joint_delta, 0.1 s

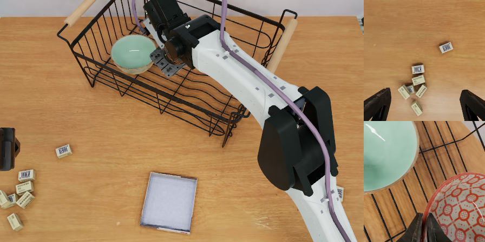R joints 35 141 133 -47 14 -13, 527 12 112, 58 12 -80, 58 -75 31, 5. L joints 3 59 60 -63 -1 2, 241 319 198, 46 5 -89, 2 -100 -4, 69. Camera 0 -9 721, 49 0 -87, 0 -100 0

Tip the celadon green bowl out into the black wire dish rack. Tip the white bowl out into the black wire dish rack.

R501507460549496493495 L500512489488521503501
